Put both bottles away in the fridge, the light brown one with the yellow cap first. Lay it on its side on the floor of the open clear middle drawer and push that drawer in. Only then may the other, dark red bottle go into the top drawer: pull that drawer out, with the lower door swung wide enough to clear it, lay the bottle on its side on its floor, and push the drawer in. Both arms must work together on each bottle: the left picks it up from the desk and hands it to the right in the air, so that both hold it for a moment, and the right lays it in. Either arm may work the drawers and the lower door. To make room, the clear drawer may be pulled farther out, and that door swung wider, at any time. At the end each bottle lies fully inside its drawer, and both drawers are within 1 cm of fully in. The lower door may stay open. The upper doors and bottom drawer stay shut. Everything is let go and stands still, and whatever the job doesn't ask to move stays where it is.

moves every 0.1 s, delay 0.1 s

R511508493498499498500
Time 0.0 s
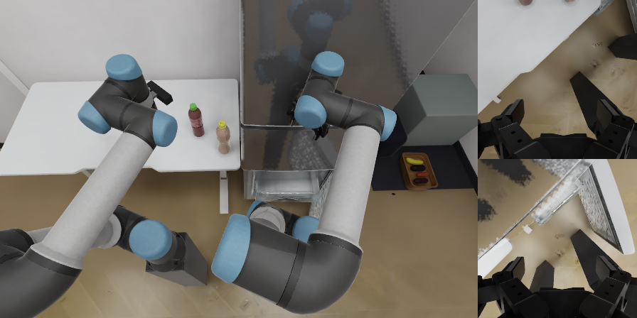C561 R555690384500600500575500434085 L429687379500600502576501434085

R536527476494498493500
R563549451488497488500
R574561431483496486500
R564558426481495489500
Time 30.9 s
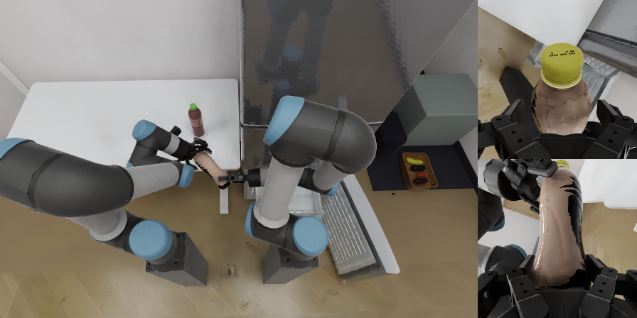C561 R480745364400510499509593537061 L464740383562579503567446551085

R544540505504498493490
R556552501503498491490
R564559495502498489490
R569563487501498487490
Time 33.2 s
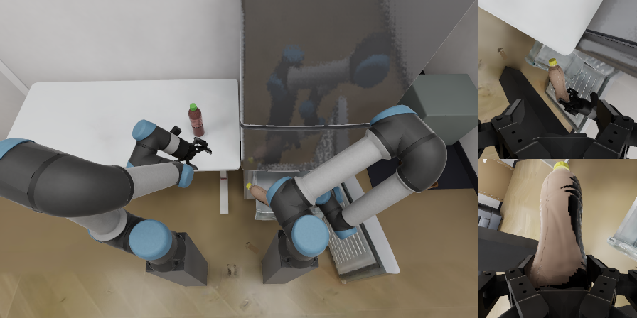C561 R546812359417556502550574545061 L464740383562579503567446551085

R556585559521505482490
R554585559522505481490
R549582557524504481490
R544576554523503481490
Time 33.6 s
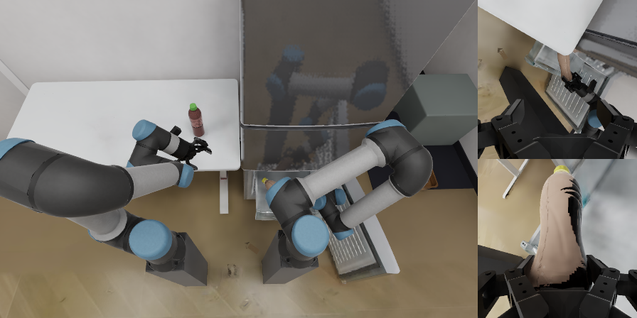C561 R566842379433571522568546557061 L464740383562579503567446551085

R535568549523501481490
R526559542522501482490
R517549535521500484490
R511540528519500487490
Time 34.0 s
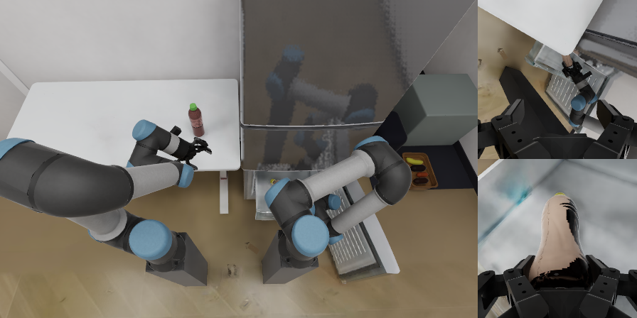C561 R580866395452576544577512563061 L464740383562579503567446551085

R505530522516499489490
R502521515512499491490
R500512509507499494490
R501506504503500497490
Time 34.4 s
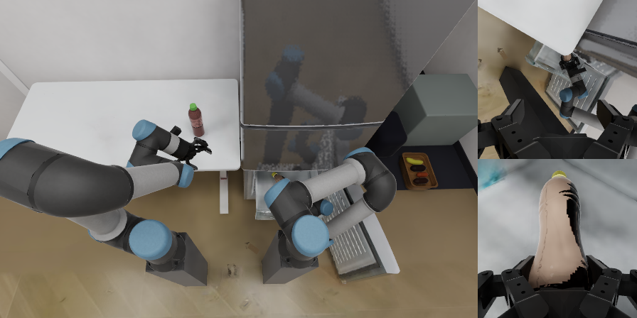C561 R582877403463573558576488564060 L464740383562579503567446551085

R501502502
R501500501
hold
hold
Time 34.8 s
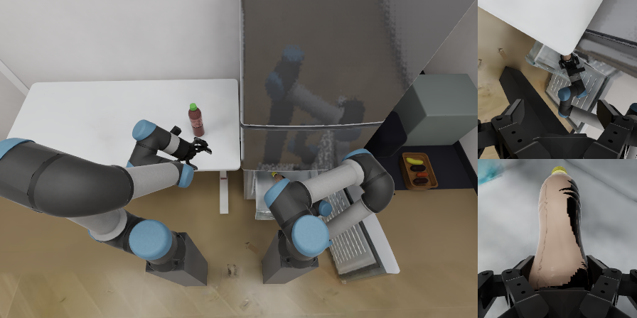C561 R582878403463573558576488563060 L464740383562579503567446551085

R501500501501500500525
R500500500500500500525
R500500500500500500525
R500500500500500500518
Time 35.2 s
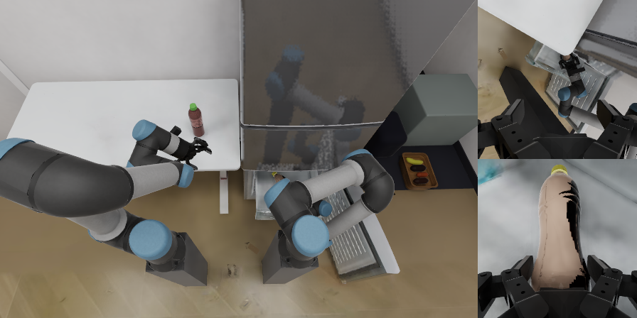C561 R582878403463573558576487563079 L464740383562579503567446551085

R501499500500500500506
R500500500
hold
hold
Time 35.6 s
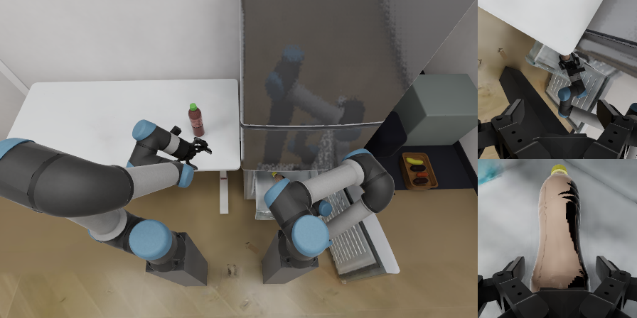C561 R582878403463573558576487563085 L464740383562579503567446551085

R502497497497501501500
R507488487490505501500
R514475473480512502500
R519460458470518502500
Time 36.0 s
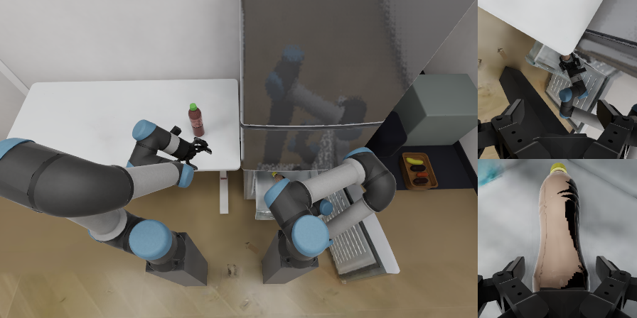C561 R583875400464576554579493561085 L464740383562579503567446551085

R520447445464523501500
R518437435462526498500
R514432430464527496500
R509433433468525494500
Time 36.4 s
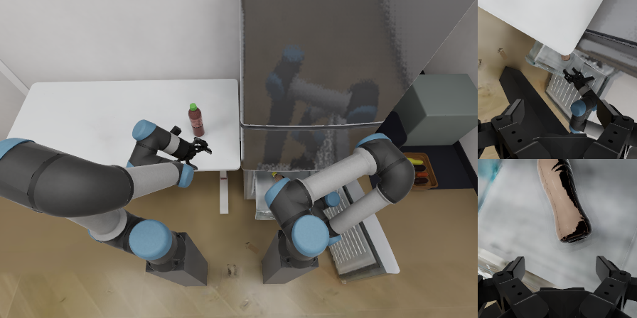C561 R588857380474593526592516535085 L464740383562579503567446551085

R504442443475520494500
R502461462484513495500
R501482483493506498500
R501495496
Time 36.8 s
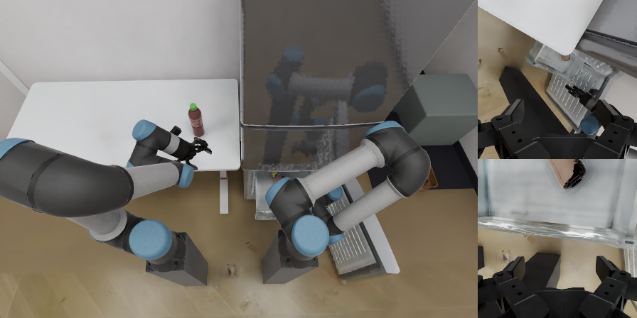C561 R589838362482598502598517508085 L464740383562579503567446551085

hold
hold
hold
R501504498504500502500 L498500504503501501500
R502510496507499504500 L496500509505503503500
